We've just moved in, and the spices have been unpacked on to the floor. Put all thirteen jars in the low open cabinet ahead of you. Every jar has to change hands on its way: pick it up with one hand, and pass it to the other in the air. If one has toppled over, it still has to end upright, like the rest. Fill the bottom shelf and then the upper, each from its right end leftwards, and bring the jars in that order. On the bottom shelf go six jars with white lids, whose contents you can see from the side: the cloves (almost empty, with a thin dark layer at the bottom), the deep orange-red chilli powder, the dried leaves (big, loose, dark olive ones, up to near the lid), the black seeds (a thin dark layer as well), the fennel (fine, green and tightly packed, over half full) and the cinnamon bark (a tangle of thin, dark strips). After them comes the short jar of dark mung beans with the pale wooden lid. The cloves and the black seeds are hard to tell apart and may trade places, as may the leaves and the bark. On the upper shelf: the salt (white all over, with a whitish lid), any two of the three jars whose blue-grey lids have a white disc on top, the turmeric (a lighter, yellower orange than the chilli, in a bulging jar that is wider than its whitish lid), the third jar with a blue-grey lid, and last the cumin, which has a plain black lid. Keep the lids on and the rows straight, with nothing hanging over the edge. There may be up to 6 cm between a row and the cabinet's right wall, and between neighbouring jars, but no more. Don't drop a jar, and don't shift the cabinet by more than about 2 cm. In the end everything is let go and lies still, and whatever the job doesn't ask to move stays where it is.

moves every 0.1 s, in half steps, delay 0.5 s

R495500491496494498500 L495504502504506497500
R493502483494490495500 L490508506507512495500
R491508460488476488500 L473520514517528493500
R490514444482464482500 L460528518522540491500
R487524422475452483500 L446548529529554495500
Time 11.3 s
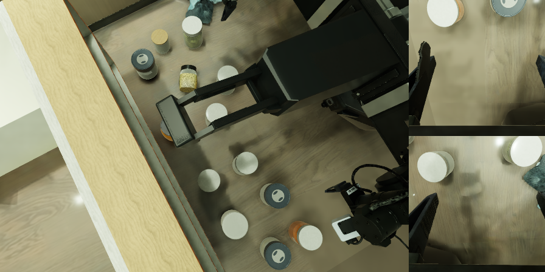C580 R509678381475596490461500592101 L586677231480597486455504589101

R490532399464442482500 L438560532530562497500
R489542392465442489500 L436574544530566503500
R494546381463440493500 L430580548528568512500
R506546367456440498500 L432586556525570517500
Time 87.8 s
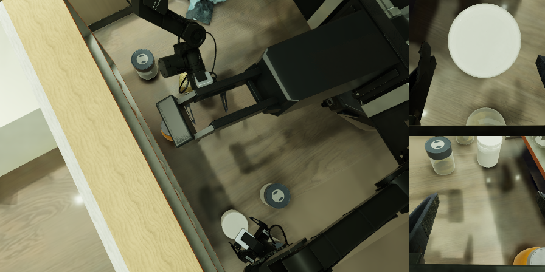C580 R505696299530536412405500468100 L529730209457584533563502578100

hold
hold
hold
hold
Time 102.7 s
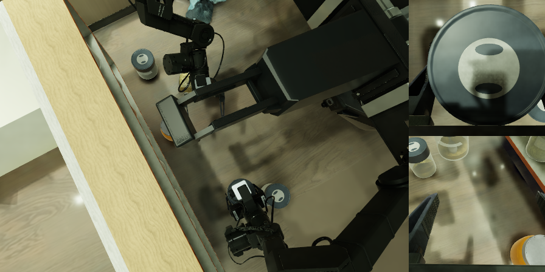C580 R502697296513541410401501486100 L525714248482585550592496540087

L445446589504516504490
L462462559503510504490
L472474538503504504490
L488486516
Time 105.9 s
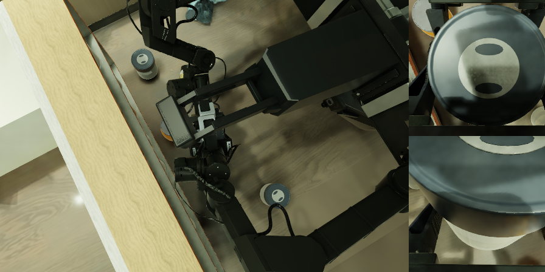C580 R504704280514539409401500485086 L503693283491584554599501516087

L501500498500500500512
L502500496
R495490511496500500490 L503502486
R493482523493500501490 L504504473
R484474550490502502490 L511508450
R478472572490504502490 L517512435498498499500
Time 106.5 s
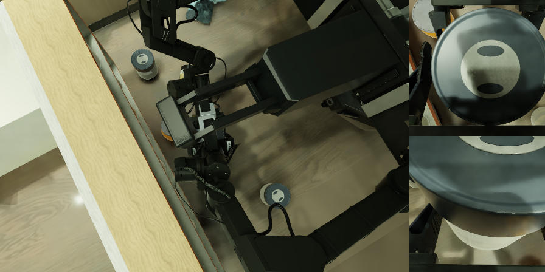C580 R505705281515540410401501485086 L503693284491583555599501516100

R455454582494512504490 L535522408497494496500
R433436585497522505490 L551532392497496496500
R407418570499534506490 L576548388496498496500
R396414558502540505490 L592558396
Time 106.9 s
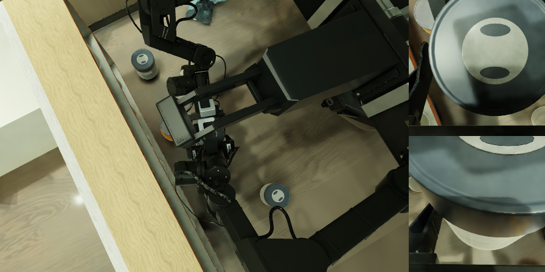C580 R504701284514534407401500485086 L503693280490583556599501516100

R385416543502546505490 L612568408496500494500
R378418535501552507490 L620572419499502493500
R372428524497556505490 L626576431499502493500
R368436515495558502490 L628576436500502496500
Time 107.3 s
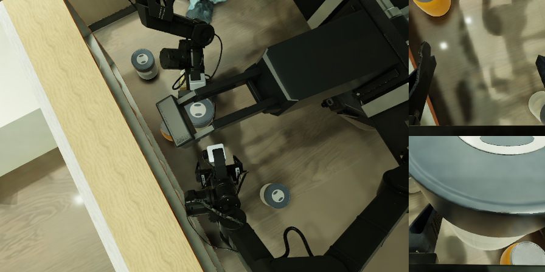C580 R491690299500532405400498499086 L511698261489581557598501518100

R360458507496562500490 L634578446503502495500
R359474501496564500490 L636578451503500495500
R377494495497556496490 L620568461504498496500
R396510489499546493490 L605556469504498496500
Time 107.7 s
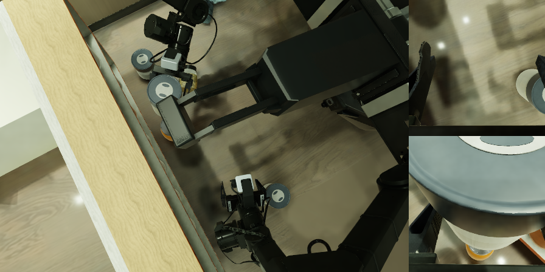C580 R467675306466534412406496535086 L531710246489580559599501517100

R423520489502534492490 L571538479
R443522489504524493490 L546524487501498498500
R465520494503514495490 L521510495
R479516498502508496490 L513504497
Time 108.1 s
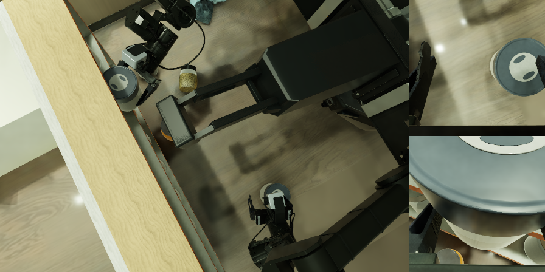C580 R441671307433534434430498571086 L555725237490578562599502515100

R489508504 L505500498
R494506504 L504500500
R496504503 L503502499
R497504505 L504500500
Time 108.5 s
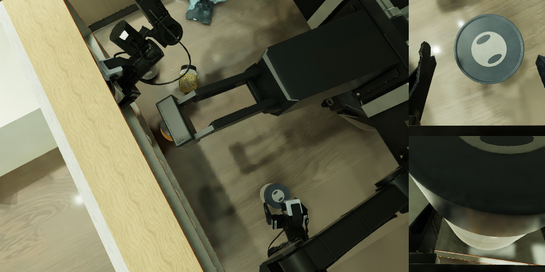C580 R429675305425540447443501582086 L564730234489577563599501515100

R498504504
R498504504
R498504504
R498504504
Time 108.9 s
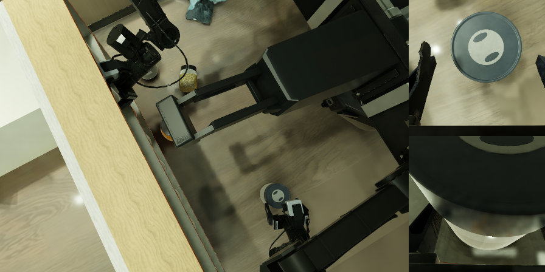C580 R428676304424540448444501583086 L564730234489577563599501515100

hold
hold
hold
R502502501500500500515 L500510500
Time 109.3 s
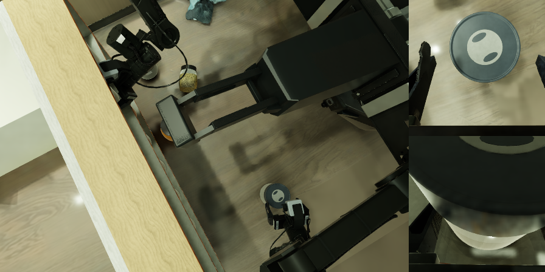C580 R428676305424540449444501583086 L565730234489577563599501515100

R502502501500500500515 L497520501
R503500499500500500512 L496530504
R503496499 L493534505
R509494504 L495536506
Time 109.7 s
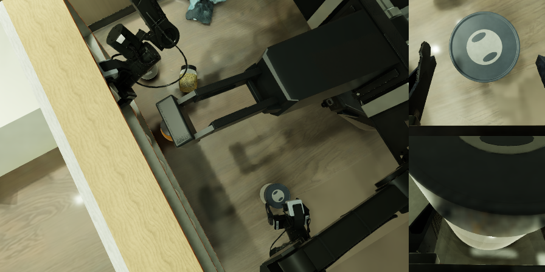C580 R428676305424540449445501583086 L565730234489577563599501515100

R517494511 L496536509
R532492520502496496500 L495536511
R544488528503496495500 L494536513
R567488536504490493500 L495534515
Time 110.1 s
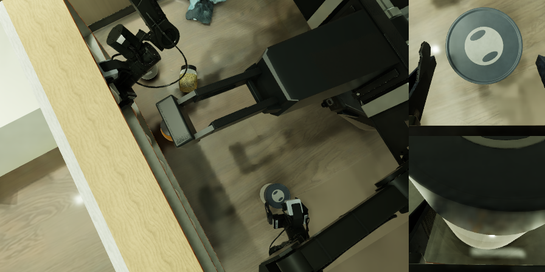C580 R427676305423540450445500584100 L565735235489577563599501515100

R588494539504482493500 L493532519
R614508527506466492500 L493526519
R629518515507452490500 L493518519
R635532493507444490500 L495508511500500500466
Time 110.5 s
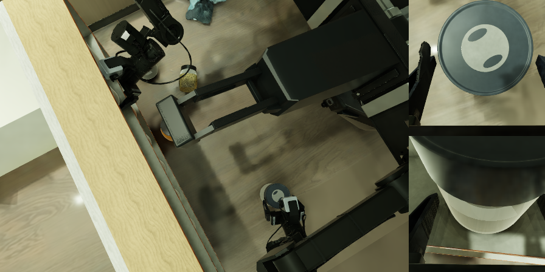C580 R433675309425542450444500583100 L565741236489577563599501515100

R633540479506440492500 L496502504500500500466
R630550464504436493500 L497500501498500499479
R627554456503434495500 L497500501500500500480
R618558451501436498500 L496500500500500500480
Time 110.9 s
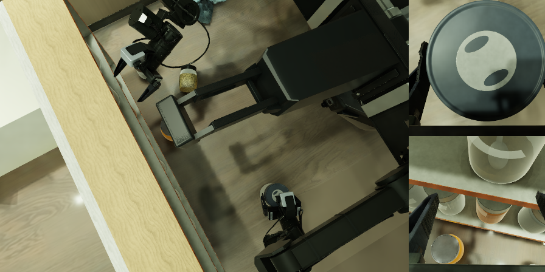C580 R453676314439548437428500570100 L564747240489577563599501515100

R611558448496438500500 L498498499500500500480
R588550452495448502500 L491490505
R572544458495458502500 L485480508
R545528469495472502500 L464460522500502500490
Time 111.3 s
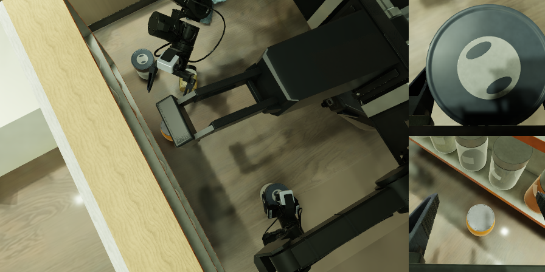C580 R478685308474551418405501531100 L564747240489577563599501515086

R527516478496482500500 L449444535
R512504488497492501500 L425426552504504502490
R501500494 L413416562
L402410567505502503490
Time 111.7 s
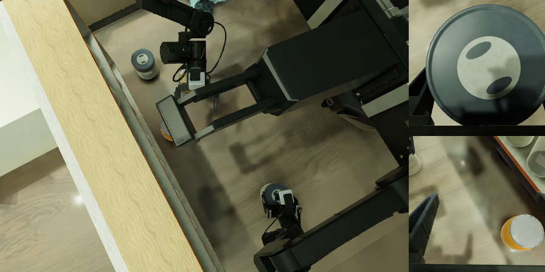C580 R498695299507548413400500493100 L563746241490578562599501515086

L397412567504502504490
R499496497 L397412567504502504490
R499496497 L397412569504502504490
L397410569504500506490
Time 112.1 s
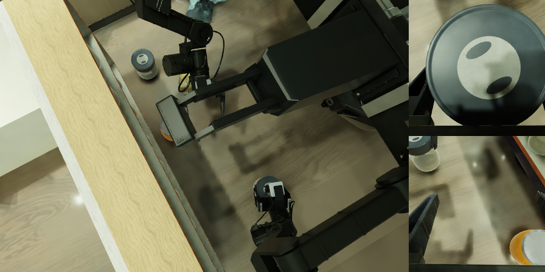C580 R502697296513547413401501485100 L551734250494578562599498513086

L397410569505498507490
L399410568505498507490
L399412568505498507490
L413424562505498507490
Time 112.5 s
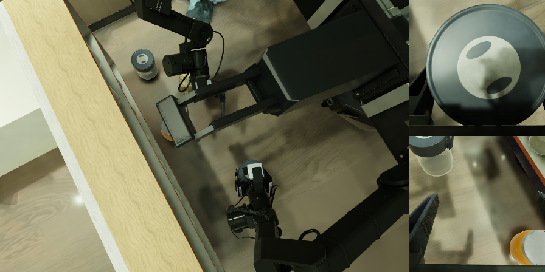C580 R502697296513547413401500485100 L533719263495578562599497512086

L428436556504498504490
L453456537
L467470526
L486486511
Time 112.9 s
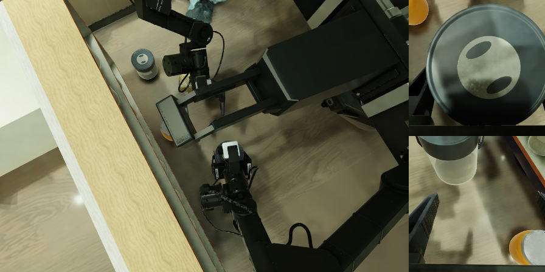C580 R502697296513547413401500485100 L513703275492579561599499514086

L493492505
L499496502
L501496503
hold
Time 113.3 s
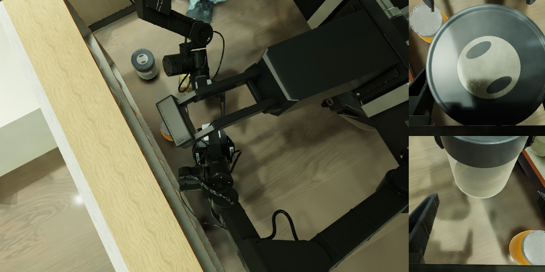C580 R502697296513547413401500485100 L503694283490577562599500515086

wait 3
R501504489
R503508479
R506514470
R511518465
R509520460499500497500
R510518458
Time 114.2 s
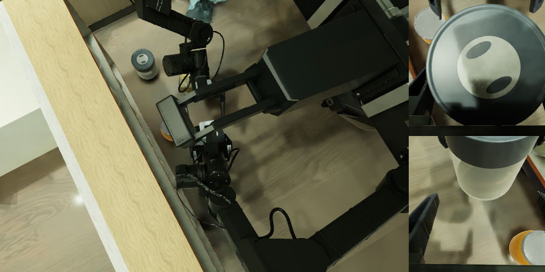C580 R501697295512547413401500486100 L503693283490577562599501515086

R509518460
R509518460
R507516468
R506512474
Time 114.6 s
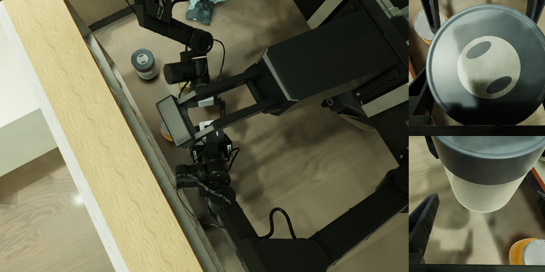C580 R502700289513547412401500486100 L503693284490577563599501515086

R505506485498498499465
R504502493498498499465
R501502498500500500479
R500502500500500500480
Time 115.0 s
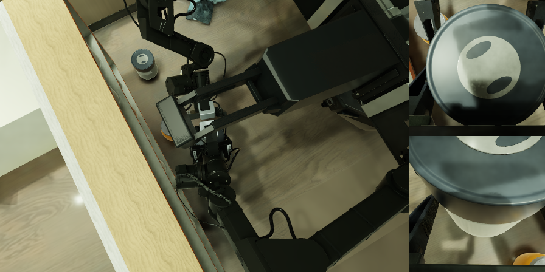C580 R504703281513546412401500486100 L503693284490577563599501515086

R500500500500500500480
R500502500500500500480
L500500500500500500516
L500500500500500500516
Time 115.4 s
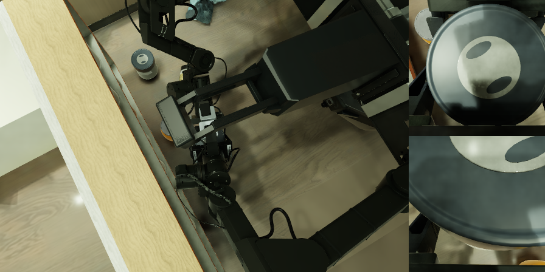C580 R504704280513546412401501485086 L502693283490577563599501515086

L499500497500500500512
L498502495
R496496513496500500490 L501502485
R494494526492500498490 L501502476497498501500
R489498555489500499490 L504502455497494501500
R486500573488502501490 L509502442499494502500
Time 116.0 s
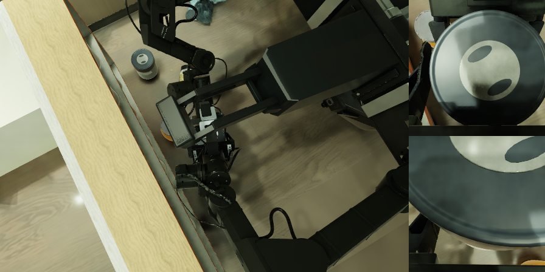C580 R505705279514546413401501485086 L503692284490577563599500515100

R473486576492510503490 L516502419501488503500
R464464565494514504490 L523502404504482504500
R441426538495526506490 L530506421507476508500
R422402517496536509490 L534510445511472510500
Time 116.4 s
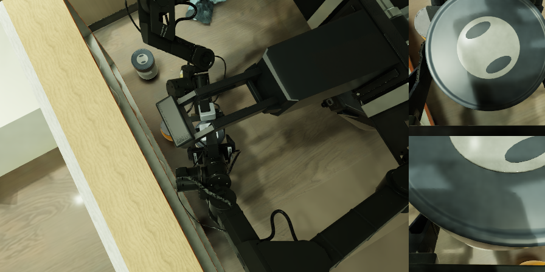C580 R503703283514540409401500485086 L503692280490577563599500516100

R411382491492542507490 L541514480518472509500
R405380475490546506490 L545516500520472510500
R397394460488550501490 L540514518522474511500
R387408449489554499490 L540514527522476509500
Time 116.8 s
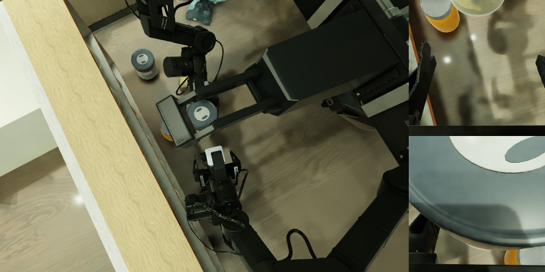C580 R495698296502538407400496496086 L506692265478572566596504528100

R382440441494558495490 L535514533524478510500
R382466437495560488490 L537516538523482507500
R404496446498554486490 L532514534518488504500
R426510455501546485490 L526510529515490505500
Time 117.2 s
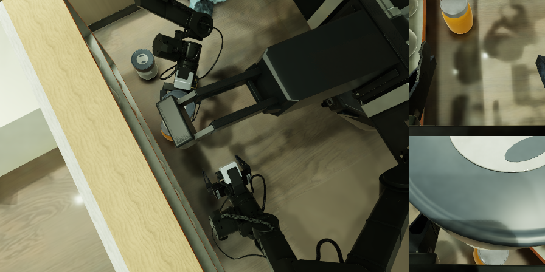C580 R476678292470535411405491529086 L512693264458558570588506548100

R447518467504532487490 L515508519510492503500
R461520476504522488490 L513508513506496501500
R473516487502516492490 L506504505
R481514493501510494490 L504504502
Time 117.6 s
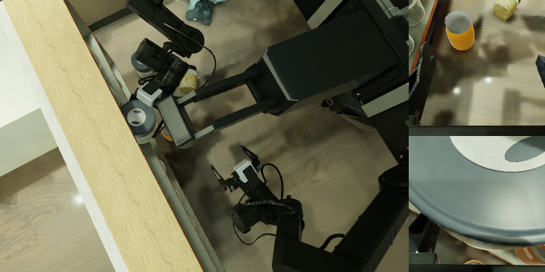C580 R453671282439538430424496565086 L517694271445543571580503560100

R493510496
R498506499
R502506501
R502506501
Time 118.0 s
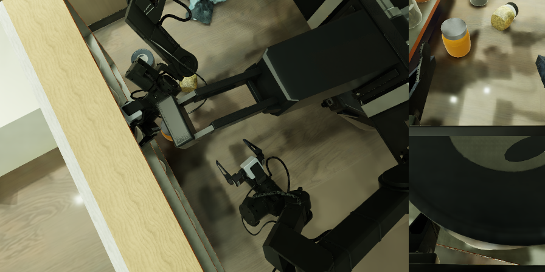C580 R444675278431546444436500577086 L519695273441537571577501563100

R502506501
R502506501
R502506501
R502506501
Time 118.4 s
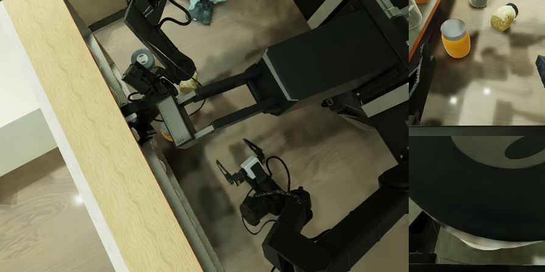C580 R443675277431546444438501578086 L519695273441538571577501563100

R502506501503500499515
R504506502503500499515
R503502499500498500512
R503496499
R508494506
R518492513501500498500
R531492524504498496500
R540490531503494495500
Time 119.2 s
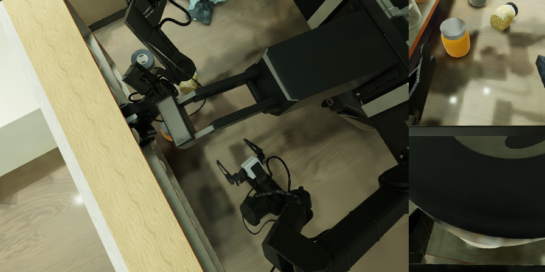C580 R443677277431547445438501578100 L519695273441538571577501563100

R558492549509484491500
R571494564515476487500
R572510567519470489500
R570528566521464493500
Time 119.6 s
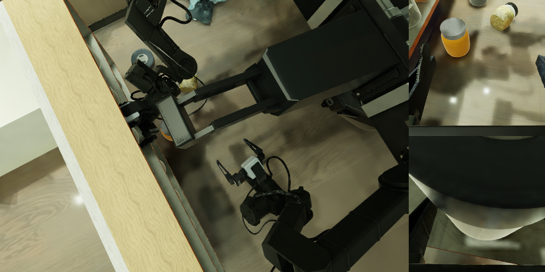C580 R446676280432549446438500578100 L519695273441538571577501563100

R560566559525458495500
R551596554528454494500
R531622549530456493500
R520634541529456492500
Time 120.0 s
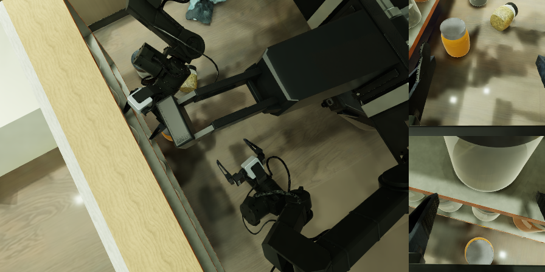C580 R458676291443558442428498570100 L519695273441538571577501563100

R504642533525456490500
R497644528521458488500
R490624520516466490500
R488606514512472490500
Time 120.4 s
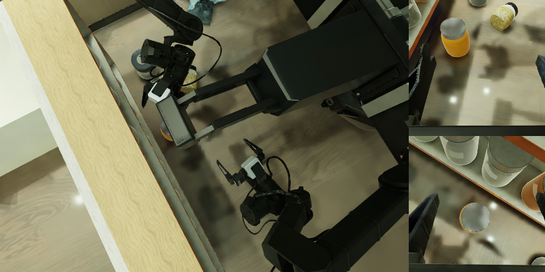C580 R469693301465571438410493542100 L519695273441538571577501563100

R490570506505480494500
R489544504504488497500
R496518500
R495504497
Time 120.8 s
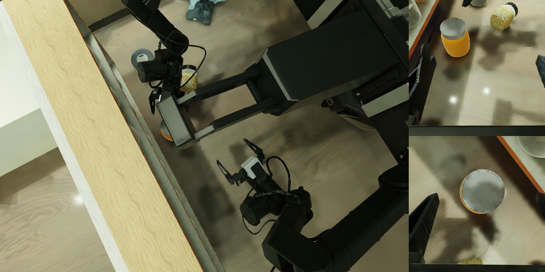C580 R471720306490581442401497513100 L519695273441538571577501563100

hold
R499496497
hold
hold
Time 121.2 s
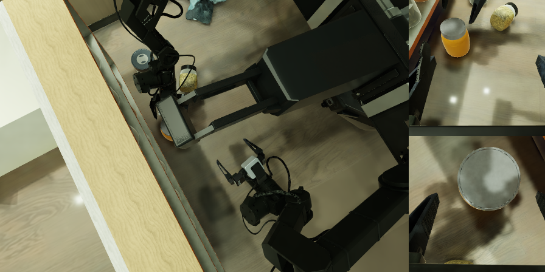C580 R470731307499583444400500503100 L519695273441538571577501563100

R502508496
R502518496
R502530496
R502538496
R498540495
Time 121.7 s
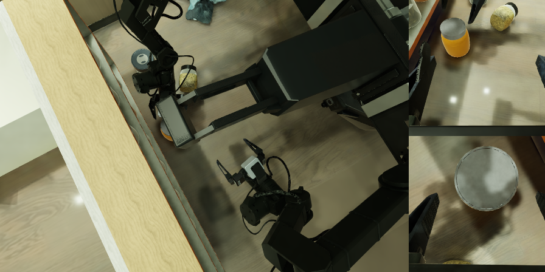C580 R470731307499583444400500503100 L519695273441538571577501563100

R497538492
R495538491
R496536489
R498536486
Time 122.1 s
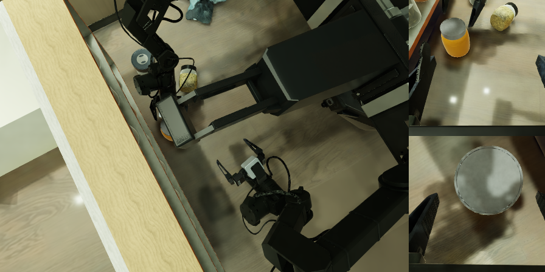C580 R470735306499583444400501502100 L519695273441538571577501563100

R498534481
R498526481
R500518482
R500508487499500502467
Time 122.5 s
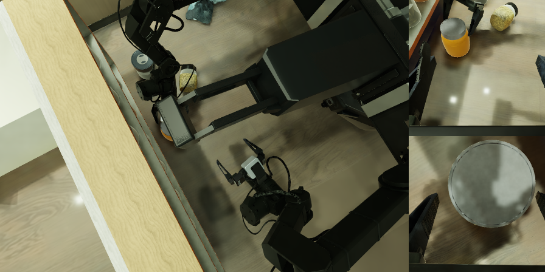C580 R470743304499583444400501502100 L519695273441538571577501563100

R500500491500500500467
R500498496500500500479
R500498496500500500479
R500496496499500502479
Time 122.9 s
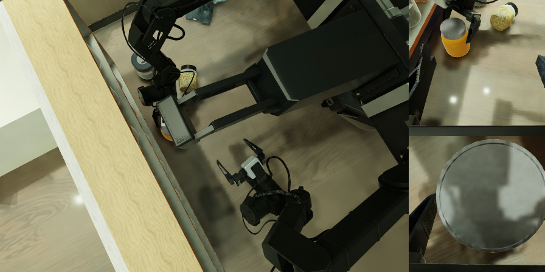C580 R469748302499583444400500503100 L519695273441538571577501563100

R500496496
R507484495500498500490
R515474492500494500490
R534444481498484499490
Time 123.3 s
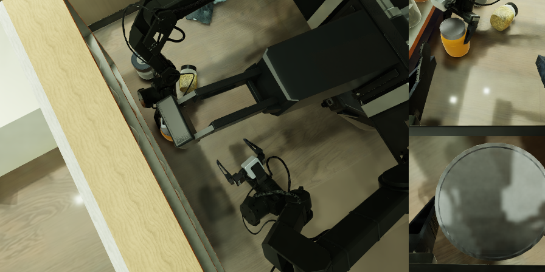C580 R469749301499583444400500502089 L519695273441538571577501563100

R546420471498476499490
R564394460497468496490
R577382458497464496490
R587374456495460497490
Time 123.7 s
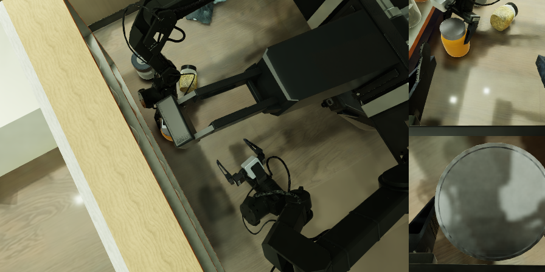C580 R471748301500584445400500501089 L519695273441538571577501563100

R591374456495460497490
R592376459494460495490
R593378457494458495490
R579392461493464496490
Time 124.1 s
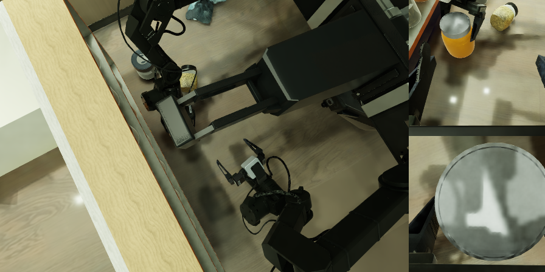C580 R483731296511585449402500479089 L519695273441538571577501563100

R565402463490472497490
R544434475494482499490
R531456482495486497490
R513480491496494498490
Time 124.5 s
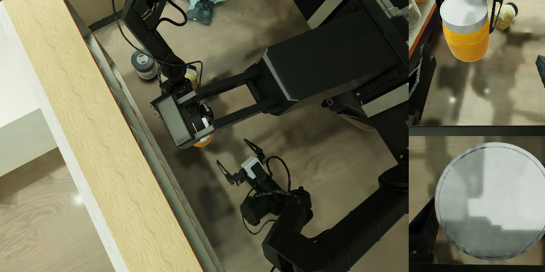C580 R502709290527585455413502451089 L519695273441538571577501563100

R504488493
R500494496
R500494496
R500494496
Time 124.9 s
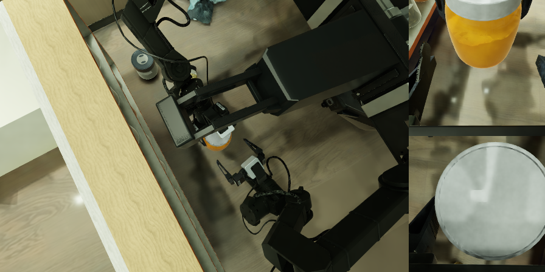C580 R511695285534584457421501438089 L519695273441538571577501563100

R500494496
R499496497
hold
hold
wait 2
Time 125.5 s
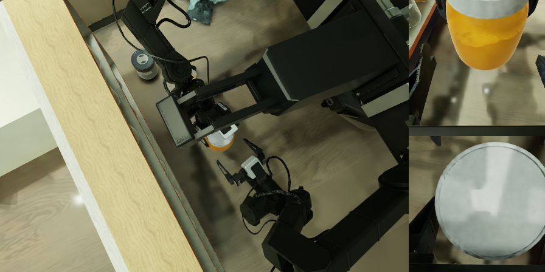C580 R512694284535583457422500438089 L519695273441538571577501563100

L495504506
L488508514
L480514523
L475516528
L474518530500502500500
L473518531
L471516531
L473516531
